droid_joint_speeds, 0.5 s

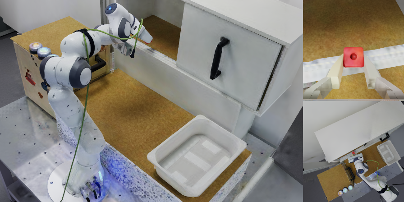R joints -15 -20 32 -123 -15 144 83, 578 174 500, 69 -9 -71, -15 -99 -2, 34. Camera -610 -876 1437, 58 48 -66, 68 -73 6

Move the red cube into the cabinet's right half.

[0.07, -0.10, -0.05, -0.09, 0.01, 0.06, -0.02, 1.00]
